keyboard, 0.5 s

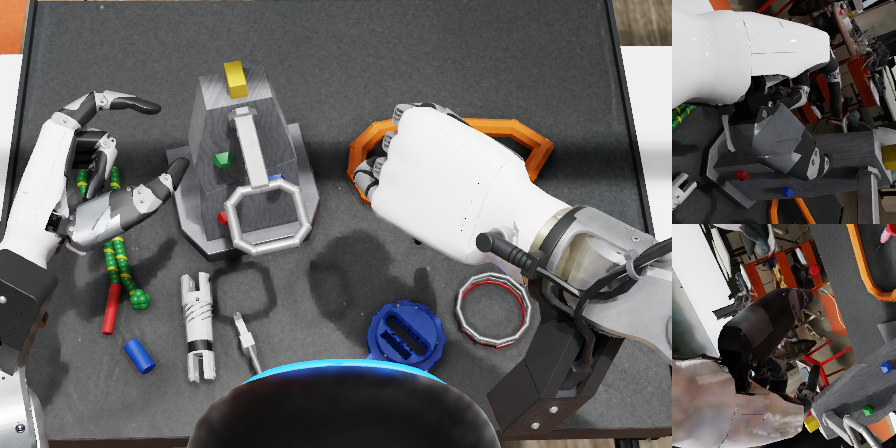R 86 621 323, 4 81 59, -96 -14 26, 73, tips 6 55 185, -4 145 181, -14 82 116, -32 84 115, -51 89 116. L -114 633 364, 88 -1 48, 47 18 -86, 41, tips -2 -68 185, -12 -127 180, -21 -81 116, -38 -83 114, -56 -87 113. Camera 861, 3 91 42, 100 -3 0

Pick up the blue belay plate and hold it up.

R> d15 f52 s17 k12 e9 j3 z19 thumb 0 -8 -1 index 1 7 -1 L> x1
